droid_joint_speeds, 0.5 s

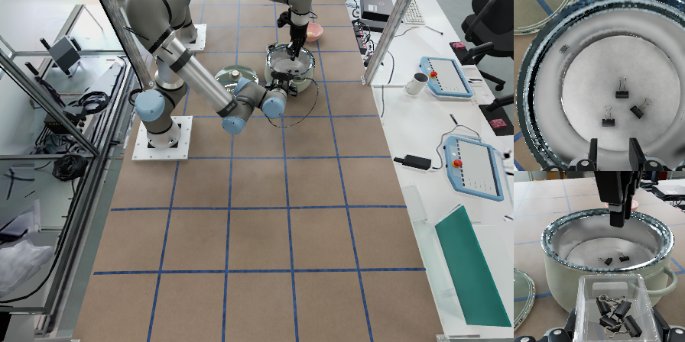R joints 68 -75 121 -120 -28 -109, 549 -188 148, 20 87 -46, 97 -22 0, 64. L joints -113 -123 -70 -76 90 -164, 609 -25 174, 0 0 -100, 63 77 0, 32. Camera 429 -1113 1015, 0 48 -88, 100 0 0

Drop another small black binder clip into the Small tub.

[0.00, 0.00, 0.00, 0.00, 0.00, 0.00, 0.73, 0.00, 0.00, 0.00, 0.00, 0.00, 0.00, 0.64]
